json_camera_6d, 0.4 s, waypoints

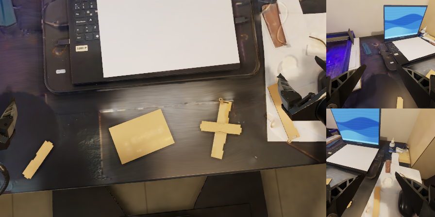R 260 -75 834, -30 -61 73, 93 -36 8, 82. L -317 -22 810, 18 -68 71, 98 19 -6, 82. Camera 951, 0 -20 -98
{"right": {"position": [0.260, -0.075, 0.834], "rotation": [-0.210, -0.703, -0.680, 0.929, -0.359, 0.084], "gripper": 0.082}, "left": {"position": [-0.317, -0.022, 0.810], "rotation": [0.095, -0.711, -0.696, 0.979, 0.193, -0.063], "gripper": 0.082}}

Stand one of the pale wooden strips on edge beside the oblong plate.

{"right": {"position": [0.260, -0.075, 0.834], "rotation": [-0.210, -0.703, -0.680, 0.929, -0.359, 0.084], "gripper": 0.082}, "left": {"position": [-0.311, -0.013, 0.816], "rotation": [0.439, -0.659, -0.611, 0.881, 0.447, 0.152], "gripper": 0.076}}
